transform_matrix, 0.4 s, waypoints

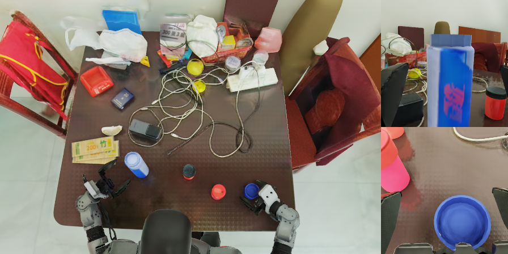R 227 -255 73, 57 66 -50, 72 -69 -9, 81. L 249 206 171, 62 -71 34, -75 -66 -1, 80. Camera 76 -40 1108, 35 2 -94, 6 -100 0
right matrix: 0.400 0.722 0.565 0.227 0.313 -0.687 0.656 -0.255 0.861 -0.085 -0.501 0.073; gripper: 0.081
left matrix: -0.235 -0.750 0.618 0.249 0.248 -0.661 -0.708 0.206 0.940 -0.013 0.341 0.171; gripper: 0.080

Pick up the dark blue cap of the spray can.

right matrix: 0.426 0.666 0.613 0.204 0.378 -0.746 0.548 -0.291 0.822 -0.002 -0.569 0.065; gripper: 0.082
left matrix: -0.235 -0.750 0.618 0.249 0.248 -0.661 -0.708 0.206 0.940 -0.013 0.342 0.171; gripper: 0.081
